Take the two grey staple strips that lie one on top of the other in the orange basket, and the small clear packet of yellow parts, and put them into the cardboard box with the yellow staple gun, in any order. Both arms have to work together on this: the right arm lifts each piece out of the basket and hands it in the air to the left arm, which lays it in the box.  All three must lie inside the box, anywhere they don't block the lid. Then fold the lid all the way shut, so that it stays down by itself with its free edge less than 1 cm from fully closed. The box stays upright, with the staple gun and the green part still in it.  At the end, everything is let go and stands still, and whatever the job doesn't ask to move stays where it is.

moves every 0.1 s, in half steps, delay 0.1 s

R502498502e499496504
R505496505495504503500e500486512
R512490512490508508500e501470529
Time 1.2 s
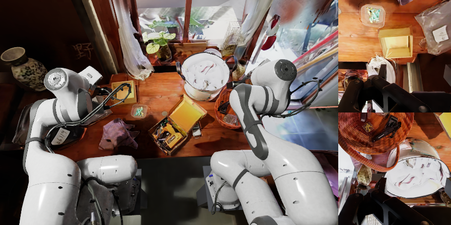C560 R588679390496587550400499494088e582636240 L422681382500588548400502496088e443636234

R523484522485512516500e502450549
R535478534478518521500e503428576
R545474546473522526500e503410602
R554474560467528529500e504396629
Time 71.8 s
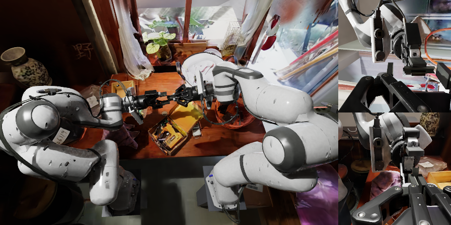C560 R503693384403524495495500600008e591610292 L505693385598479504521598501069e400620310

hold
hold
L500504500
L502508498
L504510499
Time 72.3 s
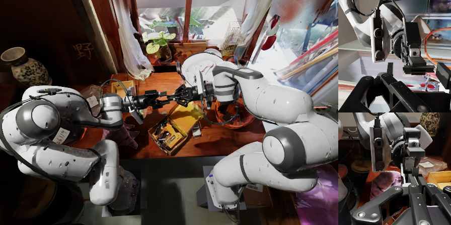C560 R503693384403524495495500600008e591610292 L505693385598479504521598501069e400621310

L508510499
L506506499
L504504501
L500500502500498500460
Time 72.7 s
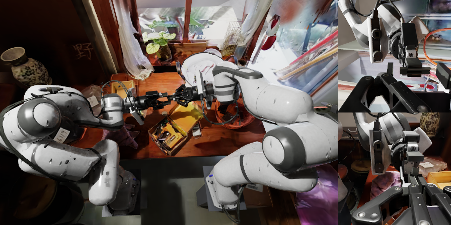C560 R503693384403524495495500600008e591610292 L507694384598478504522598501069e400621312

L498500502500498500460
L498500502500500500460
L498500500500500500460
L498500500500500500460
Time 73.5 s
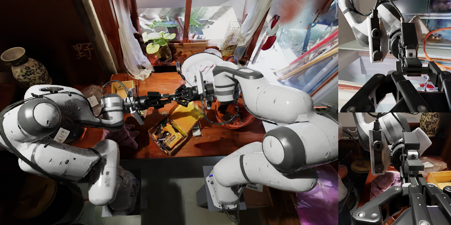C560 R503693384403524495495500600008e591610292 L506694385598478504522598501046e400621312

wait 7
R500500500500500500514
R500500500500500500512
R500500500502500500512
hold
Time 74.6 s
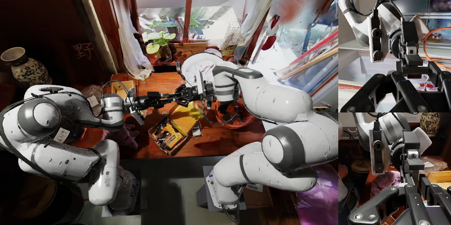C560 R503694384403524495495501600021e591610293 L506694385598478505522598501045e400621312

L503500496
R500496500 L503500496
R500496500 L503500496
R500496500 L503500496
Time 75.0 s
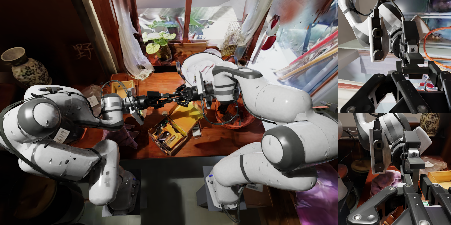C560 R503694384403524495495500600021e591610293 L506694385598478505522598501045e400621312

R500496500 L503500496
R500496500 L503500496
R500496500 L503500496
R502494500 L501500496
R506494501 L499500496
R520492501 L485504495
R535490500 L470508495
R555490499503496494500 L454514494503502507490
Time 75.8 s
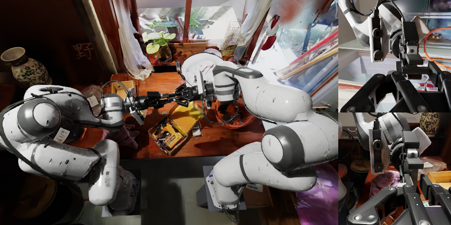C560 R504693385403523496495499600021e591610292 L506694385598478504522598501045e400621311

R570490496506490487500 L440518496504504511490
R576494495512484480500 L444520494506508521490
R574498495513478474500 L456520494507510528490
R570504494514474468500 L474520496510514538490
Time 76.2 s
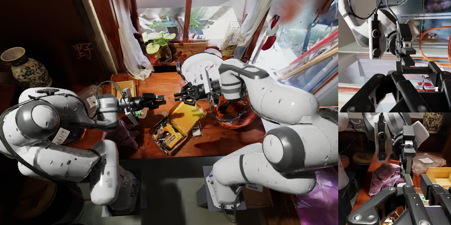C560 R514693385406531491488493599021e592610290 L498697384599485502515599506045e401619307

R566508493514472464500 L486524498510516546490
R564512495517470462500 L492532501511516551490
R564512495517470460500 L493534505513516553490
R565514497517470460500 L491532505513516553490
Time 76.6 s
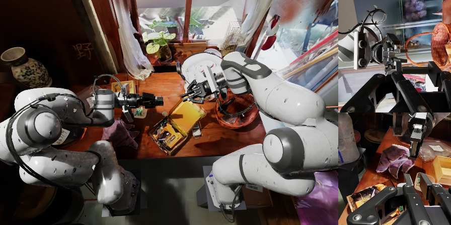C560 R523695384415549481471486595021e592610289 L498699382600506493495599514045e405616301

R565514497519470461500 L489528506513514553490
R565514497519470459500 L489526506513512551490
R563514497521470459500 L487522506516512549490
R563514497523468459500 L487518506516512549490
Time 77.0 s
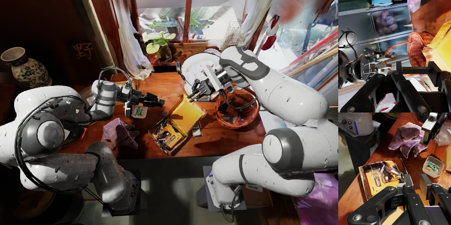C560 R531697384427564476456484589021e591610289 L498704381595529486475594523045e409614297

R566512495523468461500 L487514506516510547490
R568514496523468461500 L489512506516510547490
R570514496523468461500 L489512506516510547490
R574516497525466462500 L491518505516508547490
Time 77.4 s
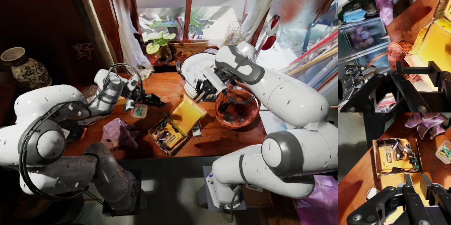C560 R540699384445580474440484579021e590610287 L497707380583552482456583535045e411613293

R578520497525466462500 L493524505516508547490
R585526499525466462500 L498532502516508547490
R591532502527468462500 L500538498518508548490
R595540502529468462500 L503546496518508548490
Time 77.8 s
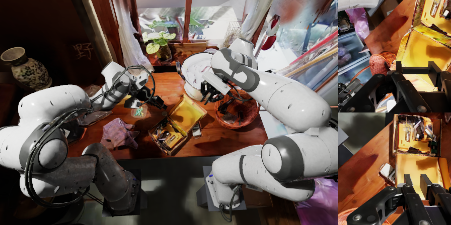C560 R552703383469592476424491564021e590611284 L498712379565574482440565548045e415612291

R596546498529468462500 L505554495518510550490
R596548494529466462500 L505560493518510550490
R596548494529466462500 L505562495518508550490
R596546494531466463500 L505562497518508550490
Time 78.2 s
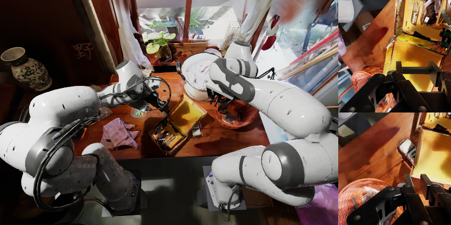C560 R567709384491598484414500550021e589612280 L501719377544588485432544559045e421611291

R594546494531466465500 L505562497518508548490
R594546494531464465500 L505560497518508548490
R592544494529464464500 L506560499520508548490
R592544494529462462500 L506556499519508544490
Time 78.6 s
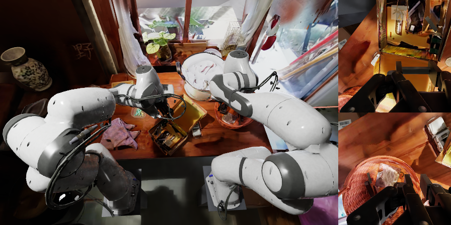C560 R579715384508599494408510538021e589613274 L502726375524597490429524566045e428609293

R590544493529462462500 L506550501517506540490
R588544495529462464500 L503538507513504529490
R586546495528464466500 L500526512510500522490
R558532496520472477500 L497512518508498514490
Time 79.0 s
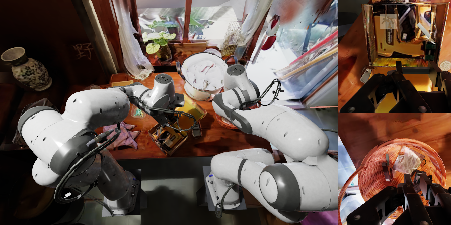C560 R596722384529595511406526524021e586616267 L504734372504600497431504572045e435609296

R549538498517476483500 L497504520505496507490
R548546506515478484500 L497500518503494505490
R539542509512482488500 L495498515504494503490
R536558512508488491500 L495498515504494503490
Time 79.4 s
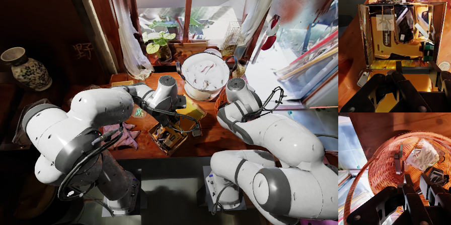C560 R605728384536591520407533518021e582616266 L504735373501600498431502573045e437608297

R531566518505492495500 L496498513504494503490
R531572522504494499500 L498498512
R517560519 L501500508
R511556518 L501500504
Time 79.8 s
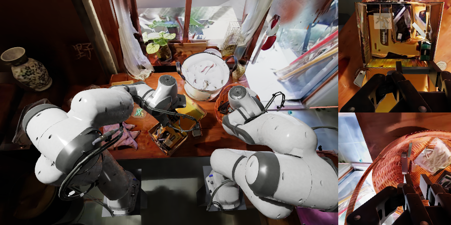C560 R611736385538590523408535515021e578613273 L504735374500600499430501571045e437608297

R508548522
R510540524
R510536524e517484580
R506532523e520486571
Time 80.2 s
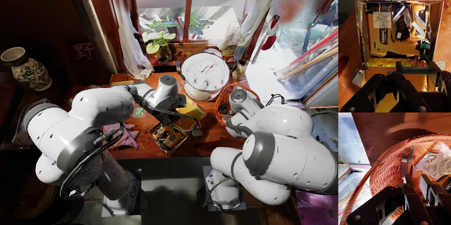C560 R613741385538590523408535515021e578610282 L504735375500600500429500571045e438608297

R502526523
R502524521
R503524519
R505524517
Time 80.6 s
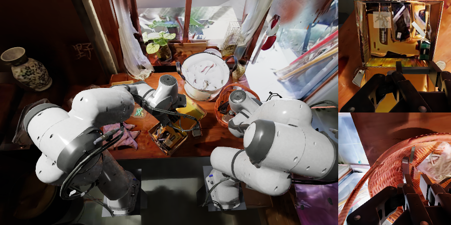C560 R614744387538590523408536515021e580609290 L504735375500600500429500571045e438608297

R503522517
R502518514
R498512514
R496508513
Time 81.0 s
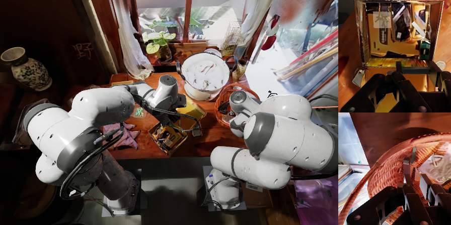C560 R615746387538590522408536515021e580609293 L504735375500600500429500571045e438608297

R494506511
R494504511
R494504511
R495504507
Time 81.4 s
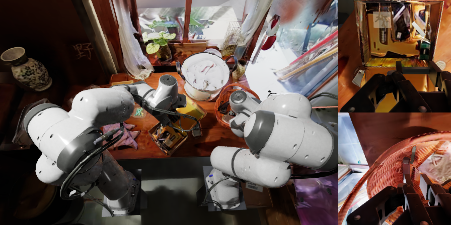C560 R615747388538590523408535515021e581609295 L504735375500600500429500571045e438608297

R497504506
hold
hold
hold
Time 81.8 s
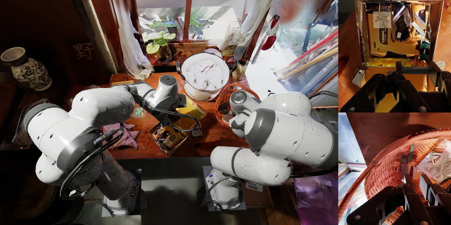C560 R615747389537590524407534515021e581609296 L504735375500600500429500571045e438608297

hold
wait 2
R502504500500502498494 L500512500
R506512501500504498494 L500522500
R513530504499506496500 L500550500
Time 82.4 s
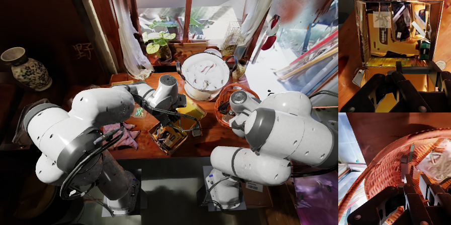C560 R615748389537590524407534515015e582609298 L504735375500600500429500571045e438609298

R521546506497510495500 L498578500
R523558508497512495500 L498600500
R520566512494512497500 L498610500
R516560513494510499500 L500598500
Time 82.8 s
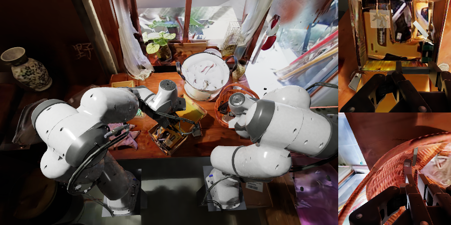C560 R618753389540589522409536520015e584609305 L504745375500600501429499571045e443609302

R510562512492508501500 L502594500
R508564512492506501500 L504590501
R507560509489506502500 L504578499
R505558507485504504500 L505568497
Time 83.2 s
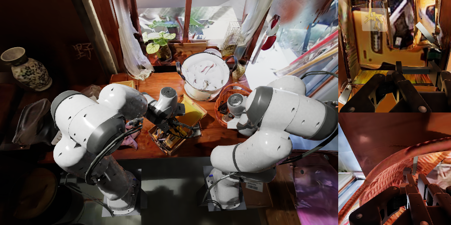C560 R619762389540590517410536522015e587611317 L503758376499600501430499571045e452611310

R505548507481506507500 L505552497
R505540505476508510500 L505538497
R506528503475506516500 L504524499
R508520501477504518500 L504516499
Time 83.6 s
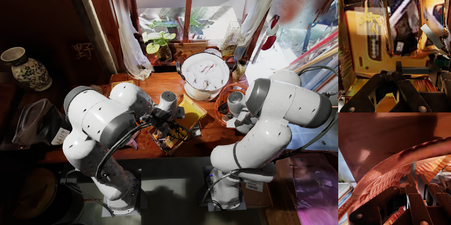C560 R620768390536593508409534523015e590613326 L503764375499600501430499571045e456613314

R509512497482502519500 L504510499
R507508497488500520500 L506508499
R501504496495498519500 L506506499496500497514
R496502497497498516500 L504506499496500497508
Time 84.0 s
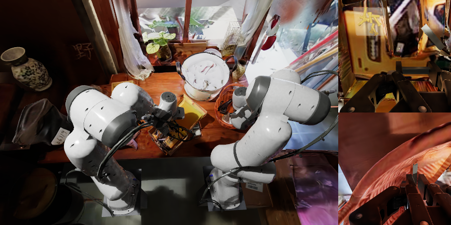C560 R622770390529596501407528523015e591614328 L503765375499600501430499571045e457613314

R493502495498498512500 L504502501498500500508
R491502494497498508500 L502496502
R489500494497498506500 L502478502
R487500494 L502460500
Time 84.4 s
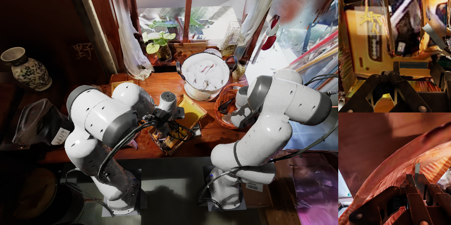C560 R622770390525597501406524523015e592614328 L504765375500600500430500571053e457613314

R489500494 L498432498
R491500492 L495408493
R495500493 L491412492
R497498493 L489402492
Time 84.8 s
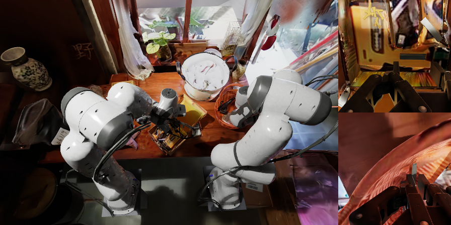C560 R621771390524597500405523522015e592614328 L505758376501600500430501572053e454612311

R499498496 L486402489
R498496498 L486402489
R500496498 L485424491
R500496498 L483432493
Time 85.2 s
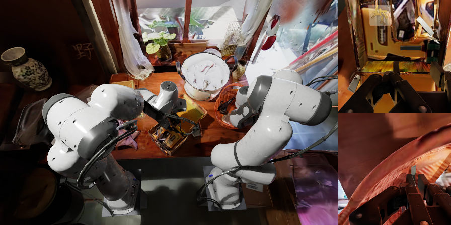C560 R621771390523597500405522522015e592614328 L506744376502600499431502572053e445609304

R500494500 L483442493501496506500
R500494500 L483446495501496506500
R502494500 L482450497501496506500e474498463
R500496500 L482456497501496506500e478498466
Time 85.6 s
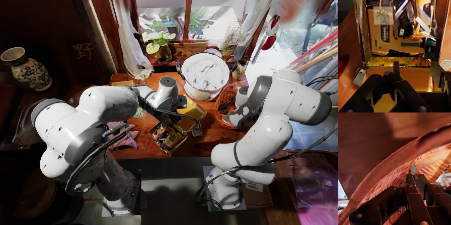C560 R621771390523597500405522522015e592614328 L506738375503600499431503572053e440609300

R500496498 L482464497501496506500
L482468497501496506500
L482468497501496506500
L482468497501496506500
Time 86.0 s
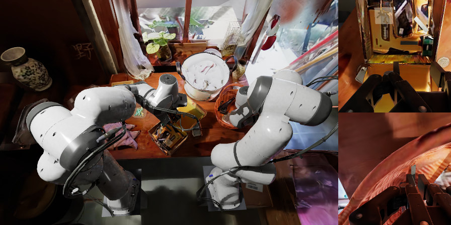C560 R621770390523597500405522522015e592614328 L506734376503600499431502572053e438608298

L482468497501496506500
L482474497501496506500
L482480497501496506500
L482484497501496506500
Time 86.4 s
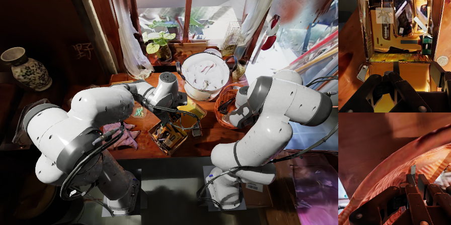C560 R621770390523597500405522522015e592614328 L506732375503600499431503572053e437608296

L482486497501496506500
L486488500501496506500
L489492502
L494496501
